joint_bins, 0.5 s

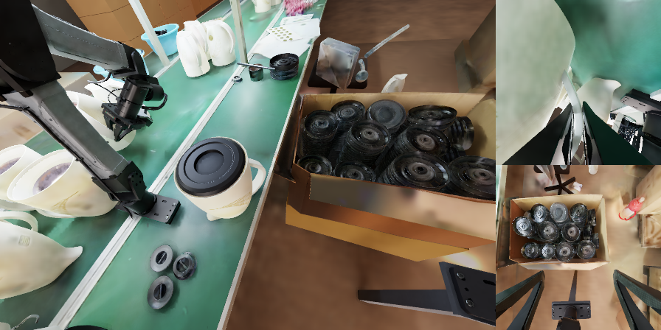R joints -14 77 98 -84 -7 -11, 275 -448 322, 48 0 -88, -1 -100 -1, 98. L joints 14 100 64 -87 -44 3, 157 561 133, -56 57 -60, -23 -80 -55, 15. Camera -87 -17 441, 53 30 -79, 28 -94 -17

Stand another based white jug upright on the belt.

128 128 128 128 128 128 255 156 137 135 128 112 167 0
